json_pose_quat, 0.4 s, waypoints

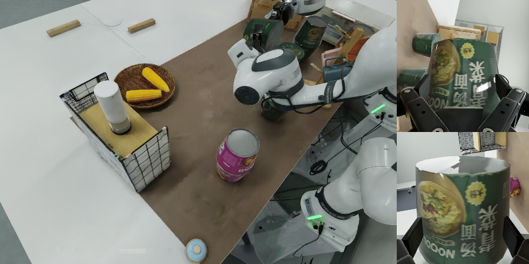R 568 143 290, -19 98 -6, -15 -9 -99, 88. L 569 218 288, 46 -88 -13, 18 -4 98, 88. Camera 250 923 755, 34 -44 -83, -72 -69 7
{"right": {"position": [0.568, 0.143, 0.290], "rotation": [0.676, -0.727, -0.011, 0.119], "gripper": 0.088}, "left": {"position": [0.569, 0.218, 0.288], "rotation": [0.652, 0.714, 0.230, 0.112], "gripper": 0.088}}

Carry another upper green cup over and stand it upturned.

{"right": {"position": [0.557, 0.171, 0.245], "rotation": [0.558, -0.752, 0.262, 0.232]}, "left": {"position": [0.543, 0.233, 0.246], "rotation": [0.540, 0.671, 0.508, -0.003]}}
